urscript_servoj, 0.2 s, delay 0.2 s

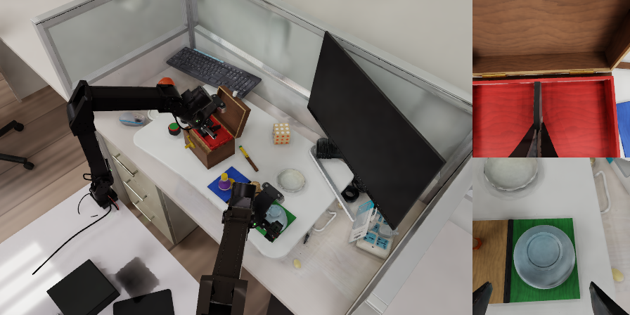R joints 36 69 44 -29 25 30, 287 -179 77, 64 -2 -77, -3 -100 0, 86. L joints -20 91 73 -39 -8 -11, 387 180 103, 50 -7 -86, -13 -99 0, 5. Camera -150 -491 1063, 43 43 -79, 71 -70 0
servoj([0.6293, 1.2117, 0.7617, -0.4988, 0.4314, 0.5201]) # right
rq_move(4) # right
servoj([-0.3546, 1.5835, 1.2704, -0.6884, -0.1410, -0.1908]) # left
rq_move(241) # left

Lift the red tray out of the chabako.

rq_move(0) # right
servoj([-0.3605, 1.4915, 1.3203, -0.8405, -0.1482, -0.2041]) # left
rq_move(255) # left
